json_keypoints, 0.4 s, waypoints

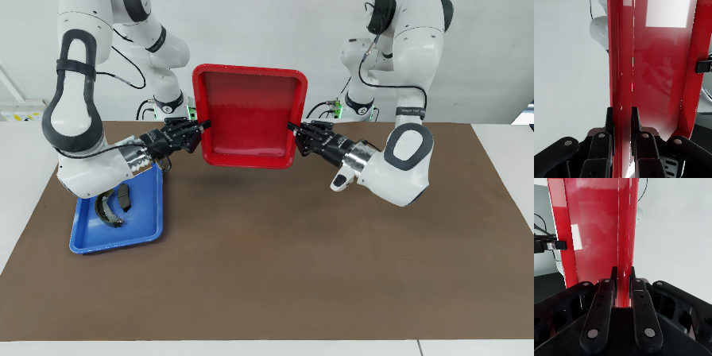R 460 -169 302, -60 80 -1, -80 -60 -4, 15. L 468 65 303, -65 -76 -1, 76 -65 5, 15. Camera 1053 -28 861, -59 3 -80, 2 100 2
{"right": {"points": [532.8, -264.8, 303.3, 474.6, -158.4, 302.4, 446.3, -179.7, 301.1]}, "left": {"points": [546.0, 156.2, 303.4, 481.2, 53.7, 303.5, 454.5, 76.6, 301.7]}}

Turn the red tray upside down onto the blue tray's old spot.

{"right": {"points": [525.5, -259.0, 284.4, 468.6, -157.9, 316.9, 454.6, -170.1, 324.2]}, "left": {"points": [539.1, 154.2, 288.8, 475.2, 57.6, 321.9, 462.0, 70.9, 329.1]}}
